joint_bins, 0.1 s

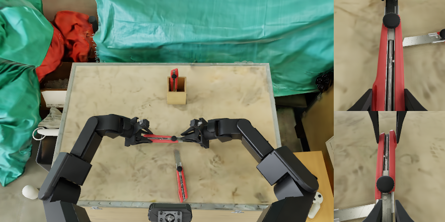R joints -46 32 57 -75 -48 55 21, 444 -40 91, 2 88 -47, 100 -2 0, 12. L joints 39 -28 -36 72 52 -69 -52, 444 93 75, 0 -76 -65, -100 0 1, 31. Camera -10 -10 1207, 45 3 -89, 3 -100 -2

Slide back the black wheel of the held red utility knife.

128 123 128 128 128 124 131 31 128 128 128 128 128 128 128 0
